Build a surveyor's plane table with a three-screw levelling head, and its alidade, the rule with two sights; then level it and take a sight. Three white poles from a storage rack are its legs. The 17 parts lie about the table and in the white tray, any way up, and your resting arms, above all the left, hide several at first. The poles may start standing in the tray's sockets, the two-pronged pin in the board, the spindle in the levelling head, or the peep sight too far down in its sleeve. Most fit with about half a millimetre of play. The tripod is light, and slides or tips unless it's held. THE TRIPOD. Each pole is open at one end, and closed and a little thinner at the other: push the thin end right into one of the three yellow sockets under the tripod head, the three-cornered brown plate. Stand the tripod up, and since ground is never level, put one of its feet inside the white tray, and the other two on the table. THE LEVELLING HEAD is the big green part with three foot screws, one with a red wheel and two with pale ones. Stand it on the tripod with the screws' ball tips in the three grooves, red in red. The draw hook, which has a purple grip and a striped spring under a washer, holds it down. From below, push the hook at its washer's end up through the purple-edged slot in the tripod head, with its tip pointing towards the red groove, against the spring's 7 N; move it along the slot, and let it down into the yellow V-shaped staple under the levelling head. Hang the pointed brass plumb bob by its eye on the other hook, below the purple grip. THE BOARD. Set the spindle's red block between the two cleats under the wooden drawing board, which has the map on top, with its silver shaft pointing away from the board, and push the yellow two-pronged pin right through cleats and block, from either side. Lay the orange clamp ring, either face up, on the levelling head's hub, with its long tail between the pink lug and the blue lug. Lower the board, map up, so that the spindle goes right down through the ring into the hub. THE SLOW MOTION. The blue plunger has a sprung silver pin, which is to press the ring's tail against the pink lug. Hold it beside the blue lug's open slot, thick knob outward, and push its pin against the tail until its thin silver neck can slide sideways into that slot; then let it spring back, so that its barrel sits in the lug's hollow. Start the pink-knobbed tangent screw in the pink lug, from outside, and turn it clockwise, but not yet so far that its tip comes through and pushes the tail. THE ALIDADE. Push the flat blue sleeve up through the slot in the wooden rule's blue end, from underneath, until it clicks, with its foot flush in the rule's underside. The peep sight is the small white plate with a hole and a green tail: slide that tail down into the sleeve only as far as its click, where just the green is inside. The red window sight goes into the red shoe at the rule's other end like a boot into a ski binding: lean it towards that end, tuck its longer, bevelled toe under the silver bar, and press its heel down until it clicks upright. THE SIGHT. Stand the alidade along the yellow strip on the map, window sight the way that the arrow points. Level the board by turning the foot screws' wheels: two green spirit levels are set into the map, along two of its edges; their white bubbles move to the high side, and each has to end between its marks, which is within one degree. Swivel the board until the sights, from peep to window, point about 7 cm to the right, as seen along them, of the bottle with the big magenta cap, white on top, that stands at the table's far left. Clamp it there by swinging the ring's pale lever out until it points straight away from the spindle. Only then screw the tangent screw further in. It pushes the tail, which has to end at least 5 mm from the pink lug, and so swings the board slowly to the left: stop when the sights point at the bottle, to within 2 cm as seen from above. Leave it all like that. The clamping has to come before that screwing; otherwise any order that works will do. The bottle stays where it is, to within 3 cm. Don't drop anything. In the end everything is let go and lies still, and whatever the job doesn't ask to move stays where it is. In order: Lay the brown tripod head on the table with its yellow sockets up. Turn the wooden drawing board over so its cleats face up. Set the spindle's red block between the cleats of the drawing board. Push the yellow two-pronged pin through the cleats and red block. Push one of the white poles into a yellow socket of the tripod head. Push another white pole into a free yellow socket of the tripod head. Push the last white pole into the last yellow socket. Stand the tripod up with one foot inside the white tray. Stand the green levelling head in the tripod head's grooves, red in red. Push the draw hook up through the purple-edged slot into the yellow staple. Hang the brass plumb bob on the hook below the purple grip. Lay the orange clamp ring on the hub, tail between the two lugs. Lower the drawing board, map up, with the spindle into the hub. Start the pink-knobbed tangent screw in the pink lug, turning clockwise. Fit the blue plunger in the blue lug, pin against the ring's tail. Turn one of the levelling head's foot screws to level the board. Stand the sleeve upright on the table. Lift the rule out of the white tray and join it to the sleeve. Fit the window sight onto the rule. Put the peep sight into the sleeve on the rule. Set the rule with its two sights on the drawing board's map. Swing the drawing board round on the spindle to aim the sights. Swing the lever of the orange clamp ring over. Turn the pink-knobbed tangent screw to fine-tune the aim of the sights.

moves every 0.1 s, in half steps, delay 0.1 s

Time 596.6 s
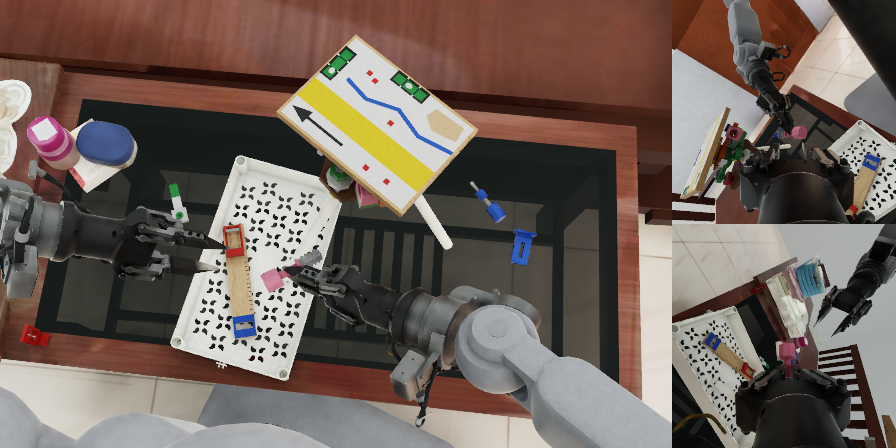C573 R482739309418541540478412543010e602673219 L464724308587549497459570441035e355620270

R498494507480512501491 L492508500444464492500
R495494512482512501491 L491510498442466490500
R492496510482512501491 L494512500441468488500
R490496511484510502491 L492516500441468488500
R490498511486510502491 L491518498439470487500
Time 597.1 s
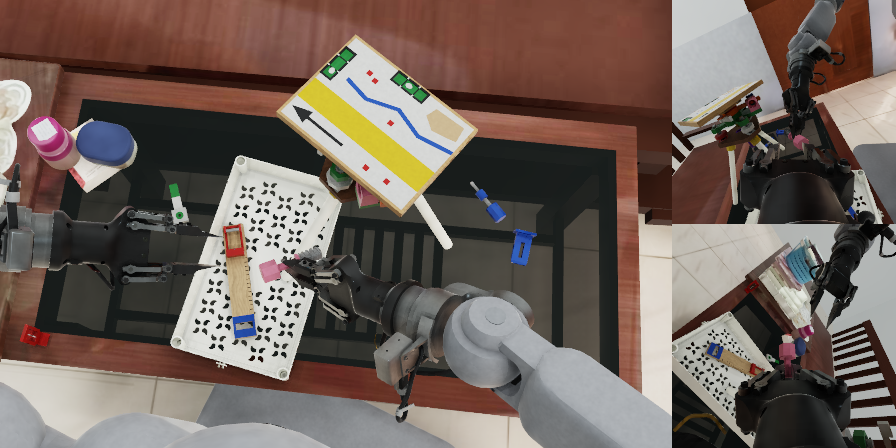C573 R481739311422548541484422561010e602674221 L463724310592538504492529405035e356620274

R492500510488510501491 L493520496439472487500
R490500509488508501491 L493522498441472486500
R490502509490506501491 L491524498440474484500
R490500509490506501491 L491528498438476483500
R490504511490508501491 L491534498438476483500
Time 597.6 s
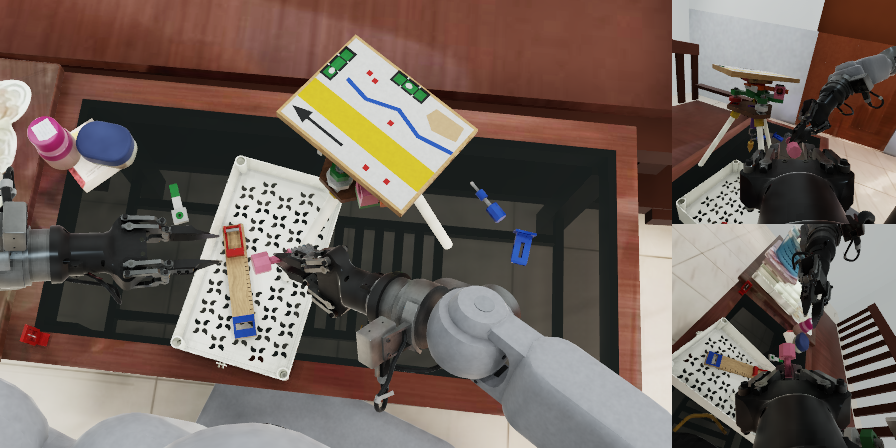C573 R479739313425552541490430571010e599676223 L462727312596527511519472406035e359624282

R489504513492508502491e487516505 L493538496440478482500
R488506509492506500491 L492538494448484484500
R488508509492508500491 L495536495460490488500
R486504512492506502491 L495536495466492490500
R488506509492506500491 L495534495471492491500e511536512
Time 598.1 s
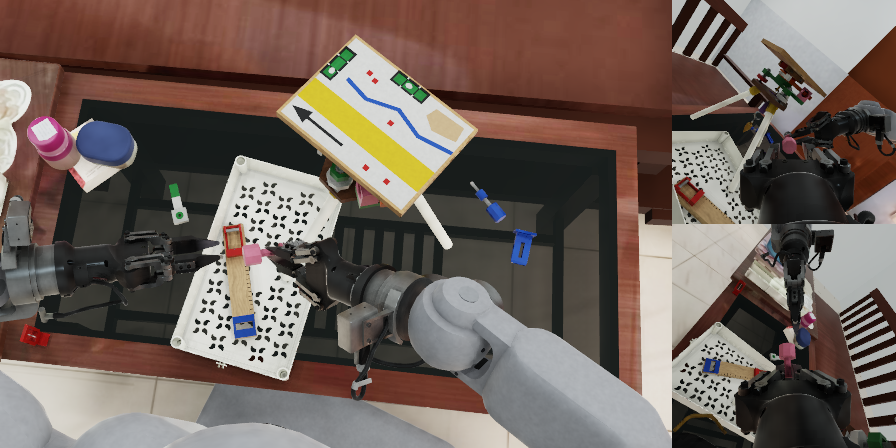C573 R475740315427555541495436576010e596679226 L461733313597518517524430433035e364633292

R496504509496504499491 L494524493484496496500e502522500
L495510497
R502502501
hold
hold
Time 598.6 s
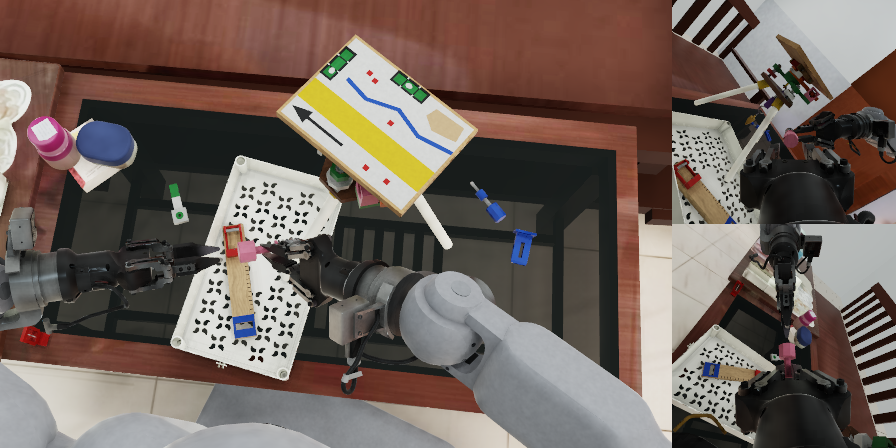C573 R474741316428556541497438578010e595680227 L461737313597516518524424440035e366637294

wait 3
L517504502500500502500
L528506503
L533498502
L526498504502500501500
L521498503
L519496503
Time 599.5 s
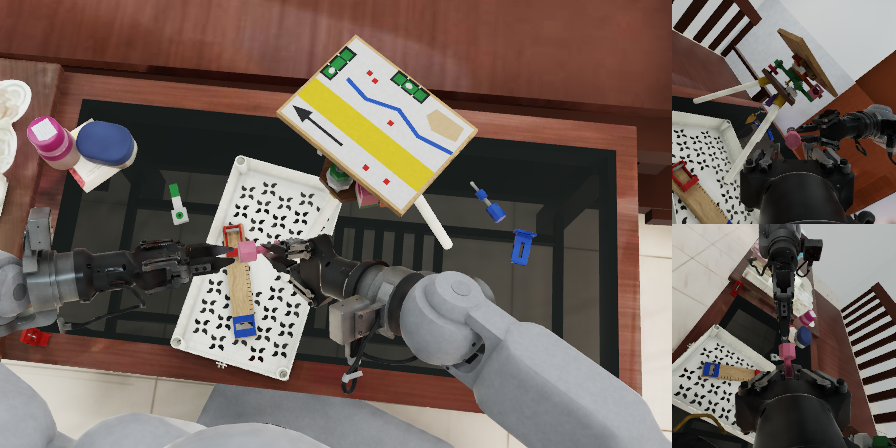C573 R474741316428556541497438578010e595680227 L466739313597519518526424440035e367638295

L517498504
L517498504
L517500502e499508494
L515498500e496508493
L506500499
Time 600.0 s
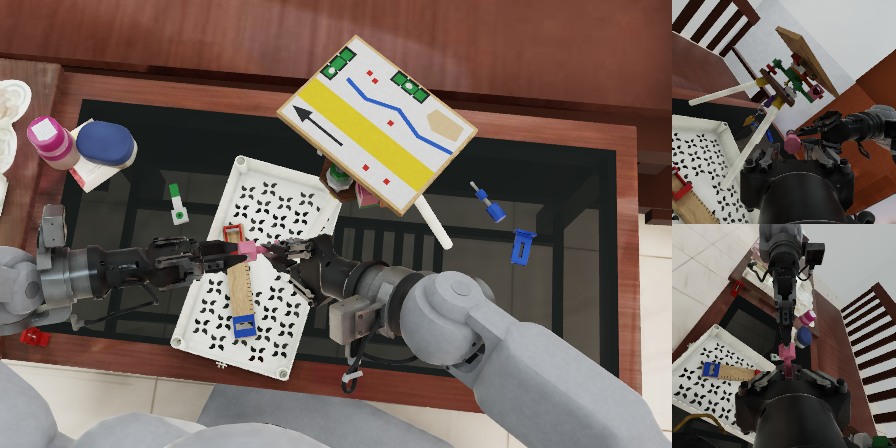C573 R474741316428556541497438578010e595680227 L470739314597518518526425439035e367639295

hold
hold
hold
hold
L502500500500500500465
L502500500500500500465
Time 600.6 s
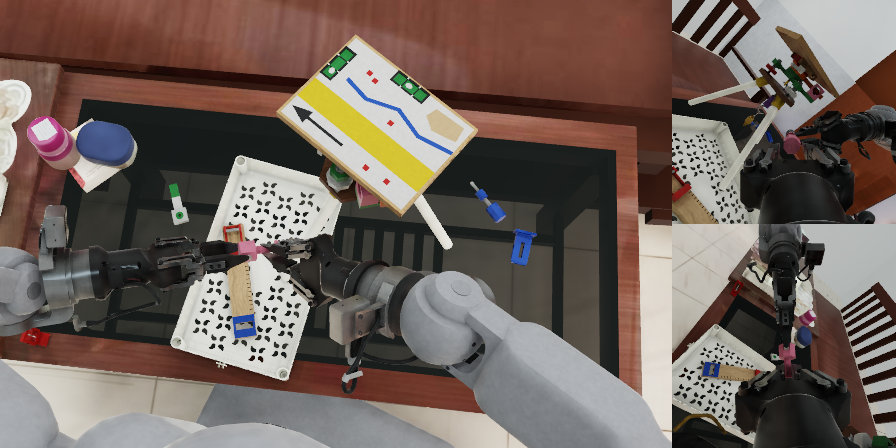C573 R474741316428556541497438578010e595680227 L470739314597518518526425440031e367640295

L500500500500500500475
L500500500500500500475
L500500500500500500475
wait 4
R500500500500500500514
R500500500500500500509
R500500500500500500506
hold
